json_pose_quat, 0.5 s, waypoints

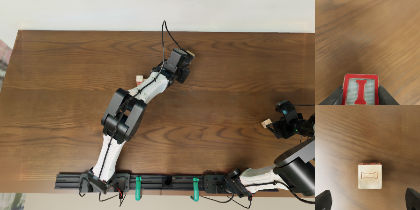R 241 -457 74, 35 19 -92, 44 -90 -1, 70. L 499 -75 64, 54 -41 -73, -61 -80 0, 30. Camera 27 37 896, 33 1 -94, 1 -100 0
{"right": {"position": [0.241, -0.457, 0.074], "rotation": [0.053, -0.954, -0.220, -0.196], "gripper": 0.070}, "left": {"position": [0.499, -0.075, 0.064], "rotation": [0.118, 0.883, -0.297, 0.345], "gripper": 0.030}}

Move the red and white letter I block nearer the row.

{"right": {"position": [0.241, -0.457, 0.073], "rotation": [0.053, -0.954, -0.219, -0.196]}, "left": {"position": [0.375, 0.055, 0.087], "rotation": [0.084, 0.845, -0.513, 0.128], "gripper": 0.000}}
